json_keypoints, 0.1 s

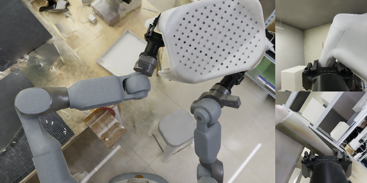R 572 -428 465, 79 -62 -4, -40 -46 -79, 58. L 693 -90 566, 92 -34 18, -34 -94 -7, 40. Camera 75 -4 1303, 38 2 -93, 3 -100 -1
{"right": {"points": [477.2, -353.8, 468.9, 587.2, -409.6, 495.6, 556.1, -445.8, 433.7]}, "left": {"points": [582.6, -49.1, 544.9, 683.2, -118.6, 563.9, 703.4, -62.0, 568.4]}}

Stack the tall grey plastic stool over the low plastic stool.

{"right": {"points": [455.5, -369.8, 457.9, 557.7, -435.3, 462.4, 541.5, -451.8, 432.6]}, "left": {"points": [564.7, -66.6, 533.5, 673.1, -117.1, 547.5, 679.8, -98.3, 549.4]}}
